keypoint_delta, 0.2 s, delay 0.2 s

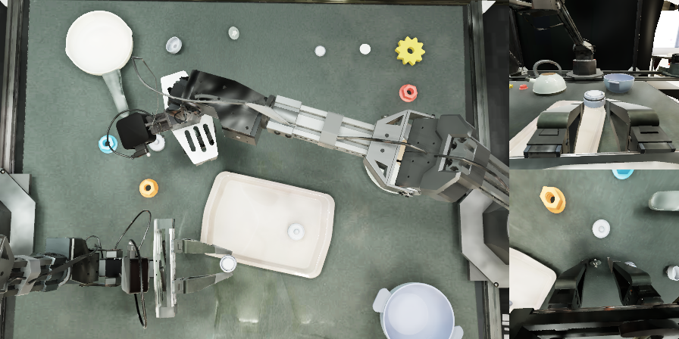R -92 843 162, -17 98 -6, -36 -1 93, 36. L -24 761 -62, 100 -8 0, 0 0 -100, 24. Camera 856, 3 99 11, 100 -3 0

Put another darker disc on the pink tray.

R500501500499501504503501495 L500500500500500509500500491
